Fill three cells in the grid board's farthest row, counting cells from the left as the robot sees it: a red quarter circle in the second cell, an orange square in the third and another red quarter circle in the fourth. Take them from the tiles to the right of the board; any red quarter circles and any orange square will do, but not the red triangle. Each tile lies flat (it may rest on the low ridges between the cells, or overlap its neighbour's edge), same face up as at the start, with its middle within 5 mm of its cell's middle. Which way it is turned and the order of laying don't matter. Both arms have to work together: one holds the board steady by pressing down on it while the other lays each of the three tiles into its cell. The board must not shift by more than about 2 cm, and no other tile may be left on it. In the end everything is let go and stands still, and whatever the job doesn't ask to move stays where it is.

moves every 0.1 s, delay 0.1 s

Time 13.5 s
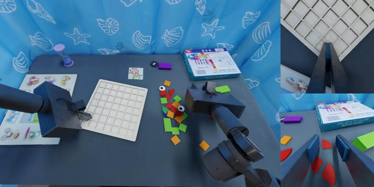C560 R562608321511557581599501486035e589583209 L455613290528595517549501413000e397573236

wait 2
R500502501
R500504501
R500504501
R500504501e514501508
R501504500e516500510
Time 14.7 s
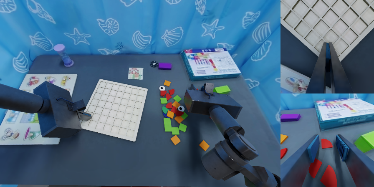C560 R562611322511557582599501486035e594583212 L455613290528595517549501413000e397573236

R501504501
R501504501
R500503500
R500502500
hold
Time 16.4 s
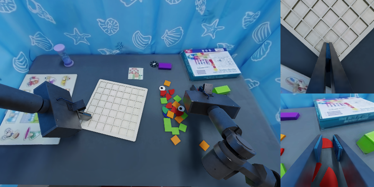C560 R562612322511557581599501486022e597582215 L455613290528595517549501413000e397573236

R500486500
R500488501
R500494501e505499505
Re505499503
hold
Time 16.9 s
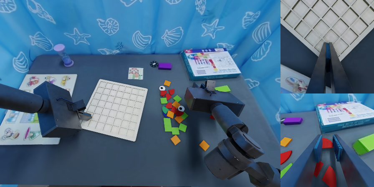C560 R562608322511557581599501486022e597582217 L455613290528595517549501413000e397573236

hold
hold
R493498502501498500490e500500501
R472496507503493502490e497498507
R446494512505488504490e493495514
R424492513507483505490e488492521
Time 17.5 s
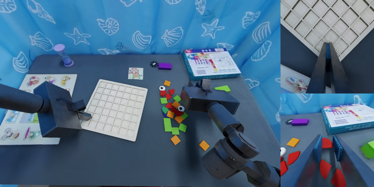C560 R550606325501554584600504496022e595580221 L455613290528595517549501413000e397573236

R407490510508479505490e484488527
R399491504508476505490e481485530
R399494498507475504490e480482531
R405498493505474502490e478478531
R416501491504475500490e478476529
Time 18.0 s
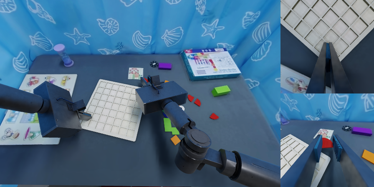C560 R497604327459541581591510541022e586572235 L455613290528595517549501413000e397573236

R431504491504478499490e478475527
R446505493503480497490e480475523
R461505496502483496490e482476519
R473503502502487496490e485478516
R483501505502490495490e487482512
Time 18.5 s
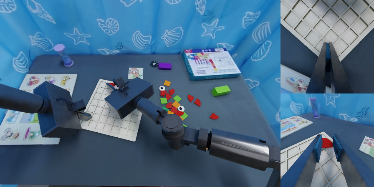C560 R470607324435541564571504570022e577560247 L455613290528595517549501413000e397573236

R490499506501493496490e491486508
R495499504500496498490e495492504
R498499501e499498502
hold
hold
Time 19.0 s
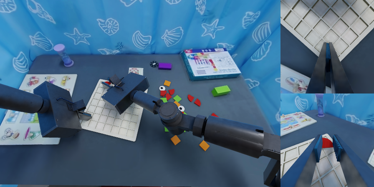C560 R467607326433544560567501575022e573555250 L455613290528595517549501413000e397573236

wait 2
R501501500
R501503501
R501504501
R501504500
R501503500
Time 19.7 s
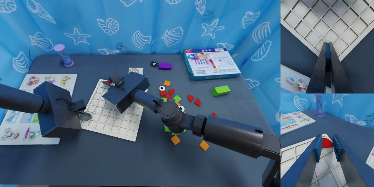C560 R467608326432543560566500575022e572556249 L455613290528595517549501413000e397573236

R500503500
R500504500
R501504500
R501503500
R501503500
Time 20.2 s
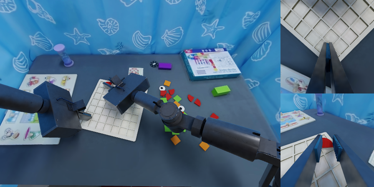C560 R468609327433543560566500575022e571558247 L455613290528595517549501413000e397573236

R500502500
hold
hold
hold
hold
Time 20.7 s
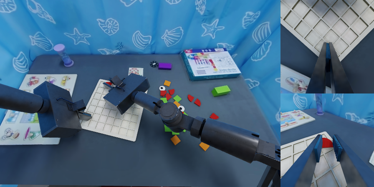C560 R468610327432543560566500575022e570558246 L455613290528595517549501413000e397573236

R500502499
R501502498
R501502497
R500501498
hold
hold
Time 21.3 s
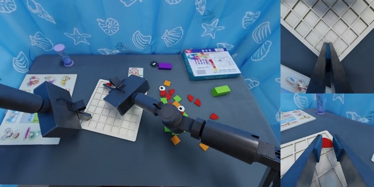C560 R468610326432543559566500575022e571559245 L455613290528595517549501413000e397573236

hold
hold
R500500500501500500515
R500500500500500500515
R500501500500500500508
hold
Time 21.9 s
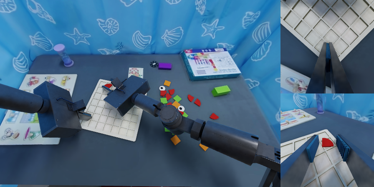C560 R468611326432543560566500575037e571559245 L455613290528595517549501413000e397573236

hold
hold
R500494500
R500488500
R501487501
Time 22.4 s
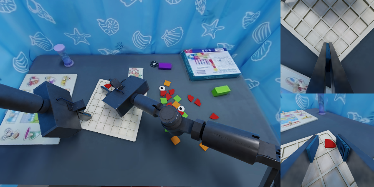C560 R467609324432543559566501575037e573557248 L455613290528595517549501413000e397573236

R501486502
R501485502
R500484501
R500485501
R500491502
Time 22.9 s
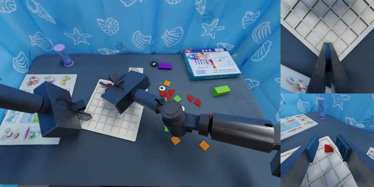C560 R468602325432544559566501575037e577553254 L455613290528595517549501413000e397573236

R499496502
R499498501
R499497500
R499497501
R499498501
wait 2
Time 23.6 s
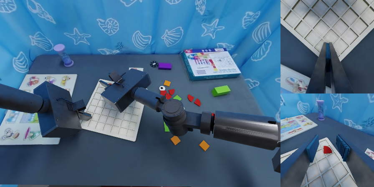C560 R468601325432543560566500575037e578552255 L455613290528595517549501413000e397573236

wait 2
R500501497499500501500e501502499
R498505488497499502500e504508496
R496508477496498503500e508516491
R497508469494497505500e512523485
R500506465493498508500e516529479
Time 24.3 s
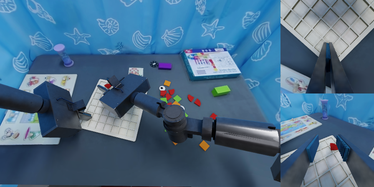C560 R466602317428543555563507577037e581558250 L455613290528595517549501413000e397573236

R505502466494500509500e519533472
R513497472495501510500e521535465
R525493482496505510500e523535458
R539493493498508508500e523532452
R554495503500511506500e524529447
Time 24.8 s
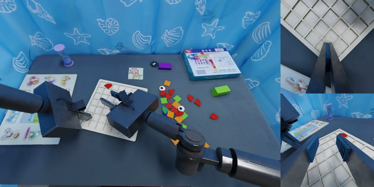C560 R476599305424533556564524573037e592575231 L455613290528595517549501413000e397573236

R571500510501515504500e525524442
R585506513502517500500e525518440
R594511512503518495500e523511442
R598514508503518492500e521505444
R597514503503516490500e518500449
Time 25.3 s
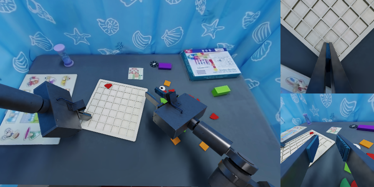C560 R523602311447531579585518550037e603584202 L455613290528595517549501413000e397573236

R590513498502514489500e516497455
R576511495501512489500e513495464
R557507495501508491500e508495475
R533504496500504495500e505497485
R511502498e502499495
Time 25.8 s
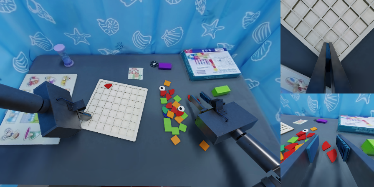C560 R559606309469536588594501533037e609583184 L455613290528595517549501413000e397573236

hold
hold
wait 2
R500503499
R500505499 L499501500
R500505499
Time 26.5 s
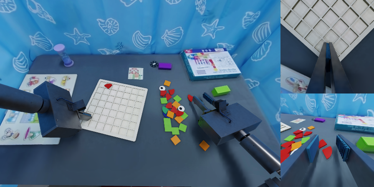C560 R559607309469536588594501533037e610582183 L455613290528594517549501413000e397573236

R500504499
R500504499
R500503499
R500503499 L500501499
R500503499
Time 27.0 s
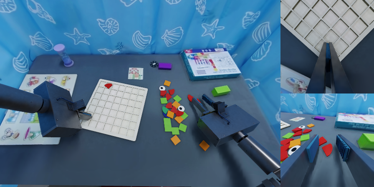C560 R559609308469536588594501533037e609582182 L455613290529594517549501413000e397573236

R500503499
R500502500
R500502500
R500502500
R500503500
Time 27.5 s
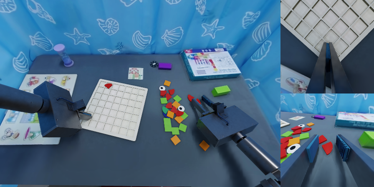C560 R559611308469536588594501533037e608582181 L455613290529594517549501413000e397573236

R500503499
R500502499
R500502499
R500502500 L500501500
R500502500
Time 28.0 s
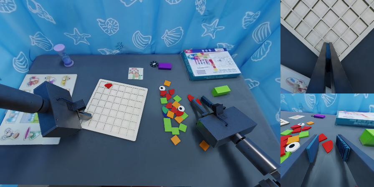C560 R559612308469536588594501533037e607582181 L455613290529594517549501413000e397573236

R500502499
hold
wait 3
R500498502
R499497503
R499499502
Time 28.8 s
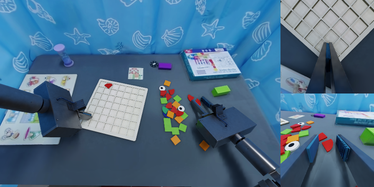C560 R559612308469536588594501533037e607582180 L455613291529594517549501413000e397573236

R500502501
R500502500
hold
hold
hold
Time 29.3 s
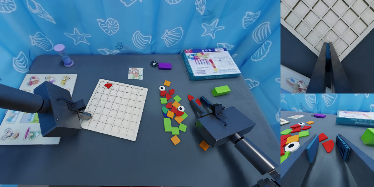C560 R559612308469536588594500534037e607582181 L455613291529594517549501413000e397573236

hold
R500500500500500500462
R500500500500500500462
R500500500500500500479
R500500500500500500478
R500500500500500499478
R500494500
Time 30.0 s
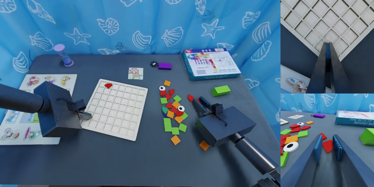C560 R560612308469536588594500533022e607582181 L455613291529594517549501413000e397573236

R500488500
R500487500
R500487500
R500486500
R500486500
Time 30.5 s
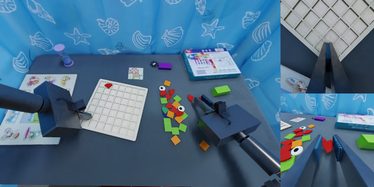C560 R559606308469537588594501533022e610582182 L455613291529594517549501413000e397573236

R500486500
R500486500
R500491500
R500497500
hold
